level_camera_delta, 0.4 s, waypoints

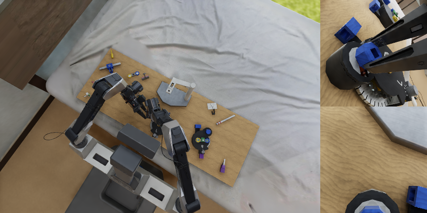R -16 1155 218, 2 97 24, 100 0 -6, 29. L -87 1153 218, 62 49 -62, -4 -77 -64, 71. Camera 1229, 0 97 23, 100 0 0

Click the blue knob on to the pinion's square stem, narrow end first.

R500508500500500500471 L500500500500500500500
